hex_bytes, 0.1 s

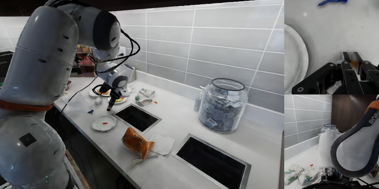R -241 554 807, -46 89 2, 3 0 100, 14. Camera 569, -1 48 88, 100 2 0

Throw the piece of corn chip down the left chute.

8047FE7E4800800800D78
